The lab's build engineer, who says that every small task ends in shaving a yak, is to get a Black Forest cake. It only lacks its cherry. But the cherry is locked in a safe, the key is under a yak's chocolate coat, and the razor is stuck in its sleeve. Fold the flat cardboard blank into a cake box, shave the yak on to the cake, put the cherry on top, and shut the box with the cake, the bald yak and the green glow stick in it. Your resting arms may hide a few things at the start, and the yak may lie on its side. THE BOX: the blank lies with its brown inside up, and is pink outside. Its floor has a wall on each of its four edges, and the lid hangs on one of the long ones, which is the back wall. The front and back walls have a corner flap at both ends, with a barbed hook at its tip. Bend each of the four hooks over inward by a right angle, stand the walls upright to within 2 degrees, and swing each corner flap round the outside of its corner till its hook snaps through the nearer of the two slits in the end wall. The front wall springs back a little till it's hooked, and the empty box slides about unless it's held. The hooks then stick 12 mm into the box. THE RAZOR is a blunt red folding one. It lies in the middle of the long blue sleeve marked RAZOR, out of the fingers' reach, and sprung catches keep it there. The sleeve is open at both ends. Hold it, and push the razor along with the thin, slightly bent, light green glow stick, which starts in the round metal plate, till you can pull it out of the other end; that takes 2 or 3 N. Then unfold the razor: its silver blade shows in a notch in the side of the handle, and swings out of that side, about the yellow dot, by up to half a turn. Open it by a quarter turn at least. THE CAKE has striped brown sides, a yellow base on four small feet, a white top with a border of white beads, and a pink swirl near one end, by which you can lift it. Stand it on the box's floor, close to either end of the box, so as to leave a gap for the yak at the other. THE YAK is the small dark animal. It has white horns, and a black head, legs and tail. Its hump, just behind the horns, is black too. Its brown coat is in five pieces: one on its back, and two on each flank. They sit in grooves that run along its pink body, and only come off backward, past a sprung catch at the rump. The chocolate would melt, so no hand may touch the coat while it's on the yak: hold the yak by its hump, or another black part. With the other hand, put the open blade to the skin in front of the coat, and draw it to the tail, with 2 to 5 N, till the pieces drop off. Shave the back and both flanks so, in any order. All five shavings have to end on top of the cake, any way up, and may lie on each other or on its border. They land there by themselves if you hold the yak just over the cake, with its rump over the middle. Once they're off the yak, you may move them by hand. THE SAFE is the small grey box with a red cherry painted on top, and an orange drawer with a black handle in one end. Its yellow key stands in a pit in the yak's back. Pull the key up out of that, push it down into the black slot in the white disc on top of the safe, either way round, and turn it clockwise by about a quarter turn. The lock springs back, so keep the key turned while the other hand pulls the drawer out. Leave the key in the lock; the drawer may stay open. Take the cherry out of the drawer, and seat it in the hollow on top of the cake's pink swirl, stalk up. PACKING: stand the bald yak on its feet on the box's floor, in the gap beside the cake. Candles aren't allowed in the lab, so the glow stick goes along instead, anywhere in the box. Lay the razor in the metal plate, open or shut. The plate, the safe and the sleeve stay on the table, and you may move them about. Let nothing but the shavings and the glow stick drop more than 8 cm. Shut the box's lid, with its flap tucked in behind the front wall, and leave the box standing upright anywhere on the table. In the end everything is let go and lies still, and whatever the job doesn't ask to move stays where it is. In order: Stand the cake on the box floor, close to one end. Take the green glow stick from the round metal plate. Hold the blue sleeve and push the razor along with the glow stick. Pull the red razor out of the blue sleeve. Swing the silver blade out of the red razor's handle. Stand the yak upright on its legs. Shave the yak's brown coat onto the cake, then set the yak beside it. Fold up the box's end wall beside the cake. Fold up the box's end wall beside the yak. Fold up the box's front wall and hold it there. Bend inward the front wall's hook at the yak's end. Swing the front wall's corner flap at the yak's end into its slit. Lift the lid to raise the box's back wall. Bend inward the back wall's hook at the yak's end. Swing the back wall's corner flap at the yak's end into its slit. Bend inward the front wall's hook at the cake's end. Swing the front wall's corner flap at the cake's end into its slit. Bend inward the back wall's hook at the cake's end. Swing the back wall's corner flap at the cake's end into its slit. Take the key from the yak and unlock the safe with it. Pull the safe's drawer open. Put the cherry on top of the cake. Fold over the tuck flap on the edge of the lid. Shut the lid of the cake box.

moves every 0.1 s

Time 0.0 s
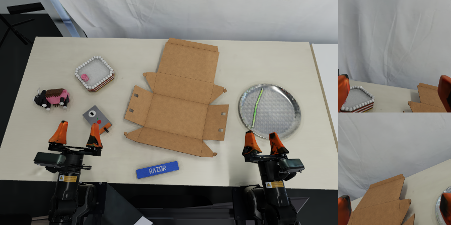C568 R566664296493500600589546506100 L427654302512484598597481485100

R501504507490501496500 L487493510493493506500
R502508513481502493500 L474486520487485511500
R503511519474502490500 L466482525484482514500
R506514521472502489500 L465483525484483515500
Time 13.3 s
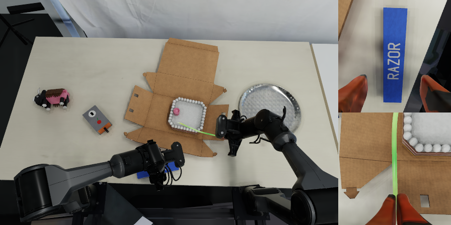C568 R542699302461592506519502598004 L483701274502600500522500402059

L497505500
L497504500
L497504500
L496505500
L497504500
L497504500
L497505500
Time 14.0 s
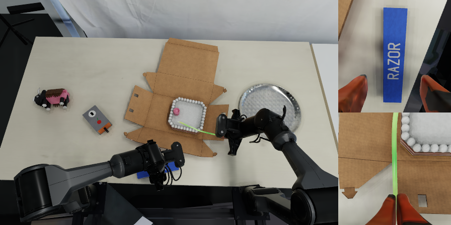C568 R542699303461592506519502598004 L483701274502600500522500402059

L497505500
L497504500
L497504500
L497505500
L497505500
L496521500
L495538499
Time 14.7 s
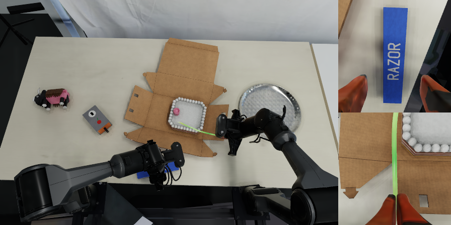C568 R542699302461592505519502598004 L483703274501600500522500402059

L495549498499501503500
L496551498499501503500
L497545499
L498540498
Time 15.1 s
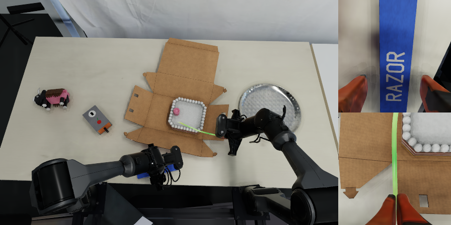C568 R542699302461592505519502598004 L482717274499600500522500403059

L498527498
L498515498
L497507498500501501460
L496505498500501501460
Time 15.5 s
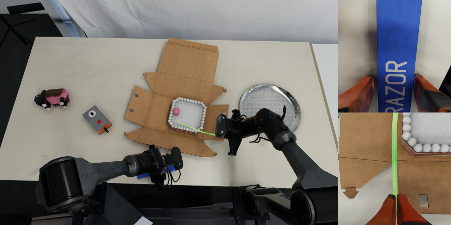C568 R542699302461592505519502598004 L483721274500600500522500402039

L497504499500501501460
L497504499500501501467
L497488500500501501468
L498471501501501501468
